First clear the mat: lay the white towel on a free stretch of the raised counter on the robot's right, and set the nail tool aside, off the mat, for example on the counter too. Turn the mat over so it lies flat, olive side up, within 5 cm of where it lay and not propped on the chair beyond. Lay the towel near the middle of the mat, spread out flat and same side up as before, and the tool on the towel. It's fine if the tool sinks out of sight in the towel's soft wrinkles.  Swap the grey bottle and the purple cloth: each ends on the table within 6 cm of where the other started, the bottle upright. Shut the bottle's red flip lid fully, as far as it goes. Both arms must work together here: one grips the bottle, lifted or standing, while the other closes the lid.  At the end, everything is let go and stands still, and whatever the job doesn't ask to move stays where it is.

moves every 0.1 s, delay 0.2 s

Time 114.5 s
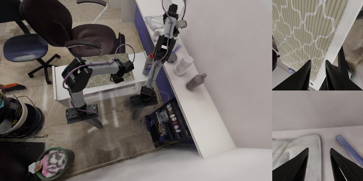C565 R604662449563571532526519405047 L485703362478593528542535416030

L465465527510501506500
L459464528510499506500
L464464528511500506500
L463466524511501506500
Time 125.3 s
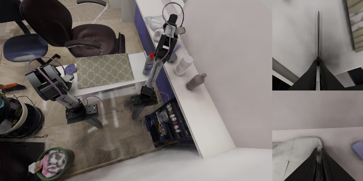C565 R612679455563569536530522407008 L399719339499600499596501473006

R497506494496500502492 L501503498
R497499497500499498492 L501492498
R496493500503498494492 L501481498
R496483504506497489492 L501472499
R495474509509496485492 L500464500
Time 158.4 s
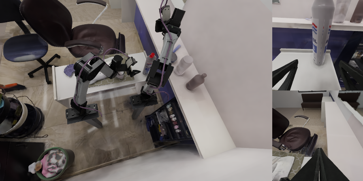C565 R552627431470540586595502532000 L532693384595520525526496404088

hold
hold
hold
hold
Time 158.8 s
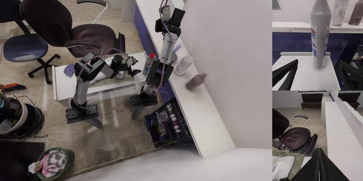C565 R552627431470540586595502532000 L534690384595517525525499403088

hold
L508501502
L516501504
L525501507
L529502508
L529505510498498502500
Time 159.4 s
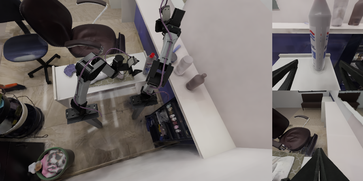C565 R552627431470540586595502532000 L537690384596515523524500403088

L527507511497497503500
L524509512496496503500
L521510511496496504500
L512510509496496504500
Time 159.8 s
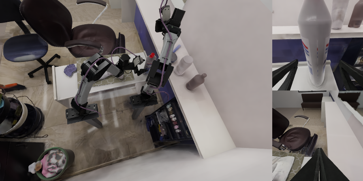C565 R552627431470540586595502532000 L548688385597513521521502402088

L504510506496496503500
L499509505496496503460
L498508505497497503460
L498508504497497503460
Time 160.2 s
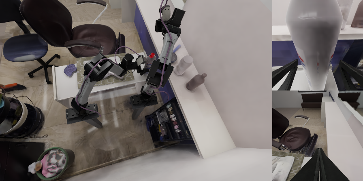C565 R552627431470540586595502532000 L552689387597514521522501402079

L498507503497497502460
L498507503497498502460
L498507502498498502460
L499498502498499502490
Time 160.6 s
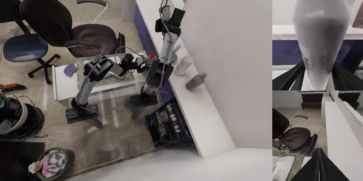C565 R552627431470540586595502532000 L552689387596515523523500403053

L499489501498499502490
L498479501
L498470500
L498461500
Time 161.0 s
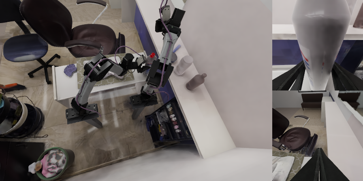C565 R552627431470540586595502532000 L552689388596516523523499403053

L499452500
L500445500504500497490
L501437500506501495490
L502438501508501492490
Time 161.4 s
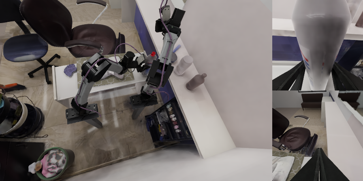C565 R552627431470540586595502532000 L551689388594525524526494404053

L504439502510501490490
L505439502512501489490
L505438503513501488490
L504438503513501488490
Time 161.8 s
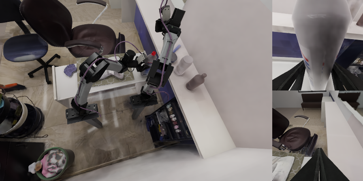C565 R552627431470540586595502532000 L551688387592530523527491404053

L505438502513502488490
L505440503513502488490
L505447502512502489490
L504462501509502491490
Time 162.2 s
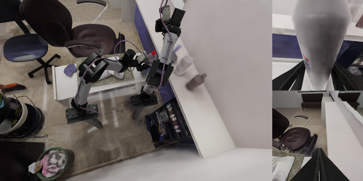C565 R552627431470540586595502532000 L550687388593530523527491404053

L502481500506502494490
L501497499503501497490
L501504499
L500506499
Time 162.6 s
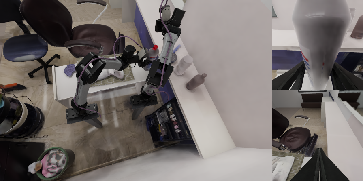C565 R552627431470540586595502532000 L552672389595518525526498403053

L499508500
L499510500
L499511499
L499511499
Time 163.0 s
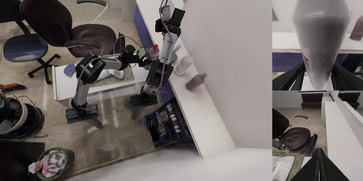C565 R552627431470540586595502532000 L552670389596516525525500403053

L499511500
L499510500
L500509500
L500508500
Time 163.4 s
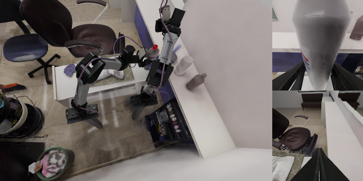C565 R552627431470540586595502532000 L552671388596516525525500403053

L500507501
L500506501
L487503501499498501490
L474501500499496501490
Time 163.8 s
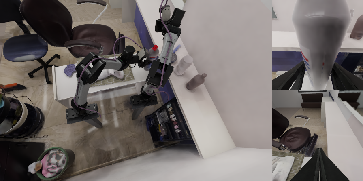C565 R552627431470540586595502532000 L552672388595517525525499403053

L461497499500494500490
L453483503502492498490
L453464506506492495490
R491501499500497500500 L455455506509492493490
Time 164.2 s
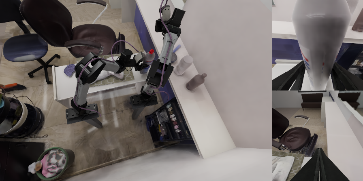C565 R552627431470540586595502532000 L544683386593525526528494404053

R483503497499494499500 L456458504509493493490
R477504496499492499500 L456467501508493495490
R465505493499488499500 L455474501506493496490
R458506490498485499500 L455477500505493497490
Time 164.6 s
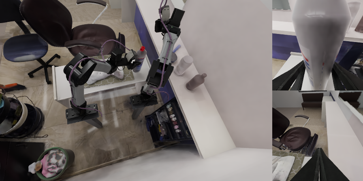C565 R551628431468541586594502534000 L529678388591523535537495407053

R453506488498483498500 L455476500505494497490
R452504484499482498500 L455475499506494497490
R453503482499482498500 L456475499506495497490
R454504480499482498500 L456478498506495497490
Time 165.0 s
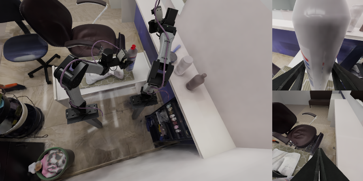C565 R538630429457543579589503546000 L514677389587523544546495411053

R455502478500482498500 L457480497506495497490
R456502476500482498500 L457482496505496498490
R457502474500482498500 L457482496505496498490
R458501472501482498500 L457482496505496499490
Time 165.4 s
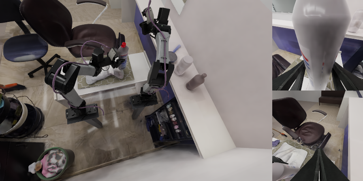C565 R524633426445546570579503561000 L499674390583521552554496416053

R459501471501482498500 L458485495504496499490
R460501470500482498500 L458488494503496499490
R461501468500482499500 L458492494501496500490
R462501466500481499500 L458494494500496500490
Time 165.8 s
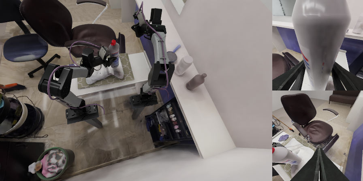C565 R511635419434548558567503574000 L483671391579518559561498420053

R464501466501482499500 L461495493500497500490
R465501463501481499500 L468496492499498500490
R465501461500481499500 L474498492
R469501462500482499500 L481498492498501500490
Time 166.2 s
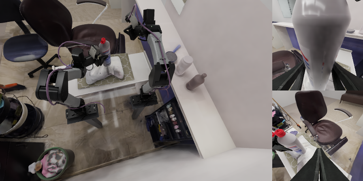C565 R499637412426549546554503584000 L468669392573516566567499426053

R470501460500482500500 L490499492
R471501458500481500500 L497498492
R473500459500482500500 L502498492
R476499460501483500500 L502498493
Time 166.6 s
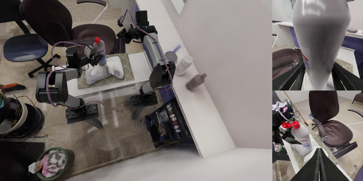C565 R488639402420551531538503592000 L461669391571516568569499428053

R481499463500484500500 L501498494
R485499466500486500500 L501498494
R487498470500488501500 L500499495
R490498474500490501500 L500500497
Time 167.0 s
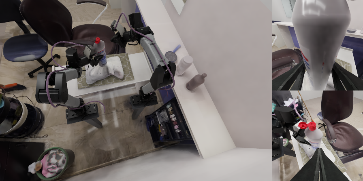C565 R480640392416552518523503597000 L462669391572517567568499427053

R492498477500491501500 L500502499
R494497480501492501500
R495497481501493501500
R495497481500493501500
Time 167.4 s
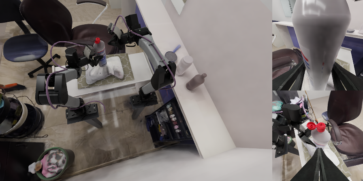C565 R476640387415552511515503599000 L462668390573517566567498426053

R495496481500493501500
R495496482500493501500
R496496484500494501500
R498496487500495501500
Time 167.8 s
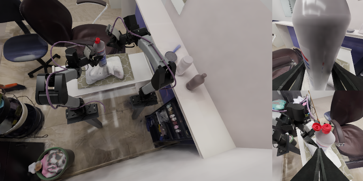C565 R475641384415552508511503599000 L462669390573517566567498426053

R500496489500496501500
R500495490500497501500
R500495490500497501500
R500495491500497501500
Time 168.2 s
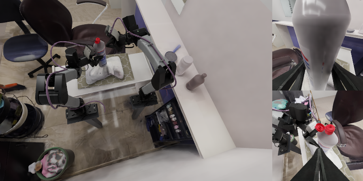C565 R474641383415552506509503600000 L462669390573517566567498426053

R500495492
R500495494
R500496496
R500497499
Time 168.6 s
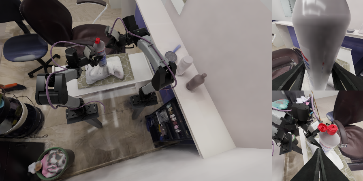C565 R474641381415552504507504600000 L462669390573517566567498426053

R500498501
R500499501
R500498502
R500498502
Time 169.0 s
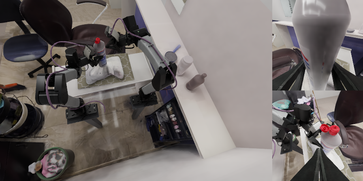C565 R474640380414552503506504600000 L462669390573517566567498426053

R500499502
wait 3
R492505504
R485510507
R477515510500502500500
R473520514499503499500
R473520514499505498500
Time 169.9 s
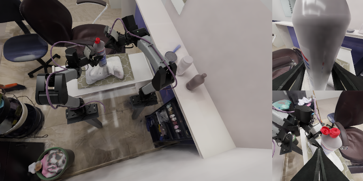C565 R472640380414550502504502600000 L462668390573517566567498426053

R473516514499505498500
R475512512499505499500
R476509511499505499500
R484501510500505499500
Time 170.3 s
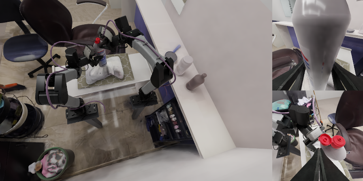C565 R463643381414551501503503600000 L462668390573517566567498426053

R491493510500504499500
R496484510502504500500
R496481509502503501500
R497481508502503501500 L500502499
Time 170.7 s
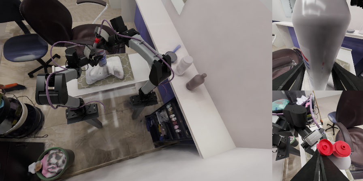C565 R459644382415552502505505600000 L462668390573517567568498426053

R497483508 L500503499
R498489510 L500502499
R500495511497502498500 L500502499
R501500514496502497500 L501502499
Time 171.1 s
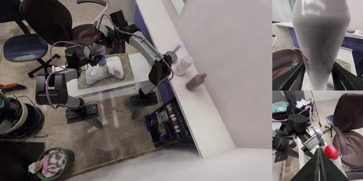C565 R459636384413550504505500600000 L461668390573516567568499427053

R502501515496502497500
R503504516497501498500
R503506515
R502508511
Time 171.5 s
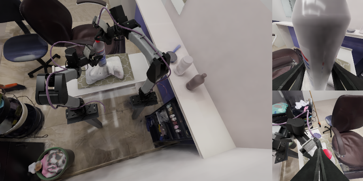C565 R458632387414550505507501600000 L461668390573517567568499426053

R501510508
R501511506
R502513508
R501513507
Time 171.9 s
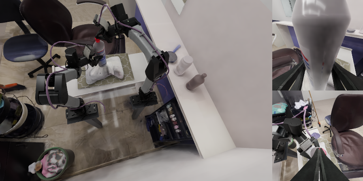C565 R459633390414550505507502600000 L461669390573517567568498427053

R500516506
R500519504
R500520504
R500518504
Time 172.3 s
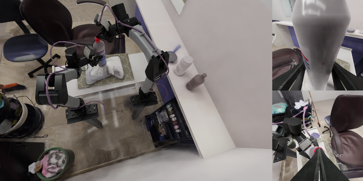C565 R460633391413550505506502600000 L461669390573517567568498426053

R500515504 L500498501
R501514503498501498500 L500496501
R501514503498501498500 L500496501
R501514503498501498500 L500497501
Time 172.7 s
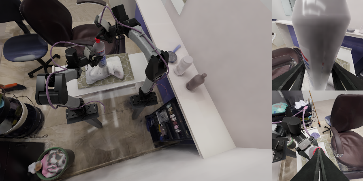C565 R460635391413550504506502600000 L462669389573518566568497426053

R501514503498501497500 L500497501
R502513502498501497500 L500496501
R502512502498502497500 L500496501
R502512502498502497500 L500495501
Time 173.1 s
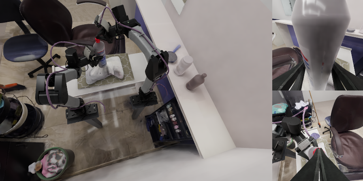C565 R459635392413549504505501600000 L462670389573518566568497427053

R502510501497502496500 L500494502503500500490
R502508500497501497500 L500492502504500500490
R502507499497501497500 L500492502504500501490
R502506499497501497500 L500492502505500501490
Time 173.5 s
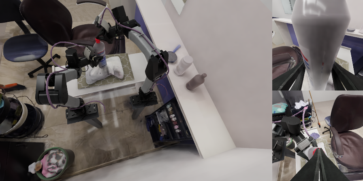C565 R459636392413549504505501600000 L462671389573519566568495427053

R502506499498501497500 L500492502504500501490
R502506500498501497500 L499492502504500500490
R502505500498501498500 L499493502504500500490
R502505501498501498500 L499493502504500500490
R501505500 L499493502504500500490
R501505500 L499493502504500500490
R501506500 L499494502503500500490
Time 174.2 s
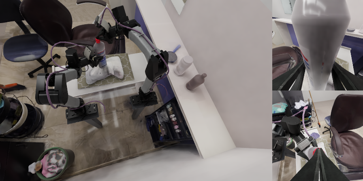C565 R459636392413549504506501600000 L462671389573519566568495427053

R501506501 L500494501
R501506500 L500494501
R501506501 L500494501
R501506501 L500494501
R501506501 L501494501
R501506500 L500495501
R501506500 L500494501503500501490
R501506500 L500494501503500501490
R501506500 L501495501
R501506500 L500495501
R501497501 L500495501
R501487501 L499495501
R500480501 L500495501
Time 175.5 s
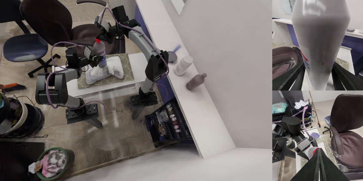C565 R460636392413549504506502600000 L462670389573519566568496426053

R500474502 L500497501
R499478502 L486500501499496500490
R499483502504500502500 L472504501497491499490
R497487502504500503500 L459509501496487499490
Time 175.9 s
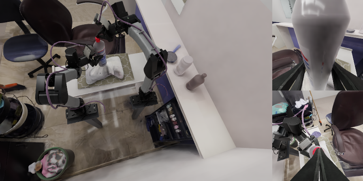C565 R460633392415553502507507600000 L462667390573516567567501426053

R497489503504500503500 L452512501494485499490
R494482503506498507500 L453521499490485497490
R493473503509497510500 L470534498485490496490
R492471502509497511500 L470539496483490495490
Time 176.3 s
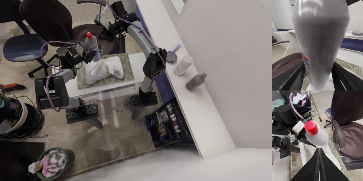C565 R462636392420559502511510599000 L449659392564508577576510436053

R492472502509497511500 L466540494482488494490
R493473502509497510500 L457540492482485493490
R495477501508498508500 L467541493482488493490
R490489502505499504514 L469545490481488492490
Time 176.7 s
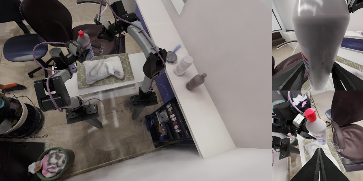C565 R461635392418557503509509599000 L438658393555507583582512445053

R484501504503501500506 L467547488481488491490
R480513506500502496500 L458547486481485490490
R483517506499503495500 L468549488480488489490
R478528512497506492506 L471552486480488488490
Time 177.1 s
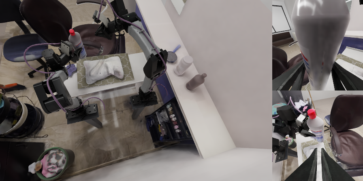C565 R459630392414552504507503600008 L428656392546505589587514454053

R473537514496508489506 L470552483480488487490
R466544515496508487500 L463552479481485487490
R474537515497508489500 L471553483481487486490
R476536514498509489505 L474554482481487485490
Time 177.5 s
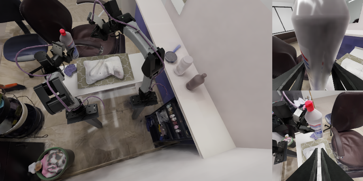C565 R453632392416554504507503600006 L416655390535504594592515465053

R475535513499510489505 L471554480482487484490
R467538510500509489500 L463553475482484484490
R474536510499508490500 L471553479483486484490
R476539510499509489505 L476553478483487483490
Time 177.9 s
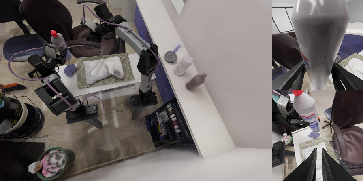C565 R444641393421561506511505599010 L405655386523504597596515477053

R475539509500510489505 L475554476484487482490
R469540507501510489500 L467553471485484481490
R475536505501508491500 L474554477485486481490
R477539505501509491505 L478554476486487480490
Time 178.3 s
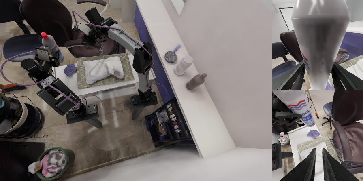C565 R434650392427567509515504599014 L393654379507504600598516492053

R476539505502510491505 L478553473487487479490
R471543502503510490500 L472553467487484479490
R476538501502508491500 L478553473488486479490
R477540500503509491506 L482554473488487478490
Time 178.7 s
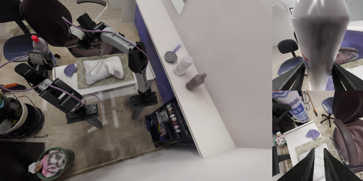C565 R426657390431572512520502598019 L383655372494504600599516505053

R478538500504510491506 L482554470489486477490
R473540499506511491500 L476553464490484477490
R478536498504508492500 L482554472491487477490
R480539496504509492505 L489555478492490476490
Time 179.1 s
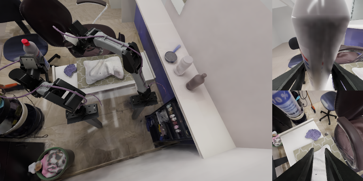C565 R418666387436575516523499597024 L374654363481504598597517518053

R481540497505510492505 L493555482493492476490
R477542495507511493500 L492555480493491476490
R481537496506509493500 L493553483493491476490
R483539492506509493505 L498553489494494476490
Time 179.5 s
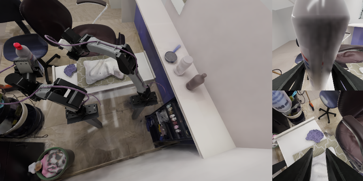C565 R411674382440578520527495596028 L368655357471505596595517528053

R483538493507510494505 L502553494494496476490
R480541490508510494500 L503553495494497476490
R484537493507509494500 L503552495494496476490
R486538491507509494505 L503552495494496476490
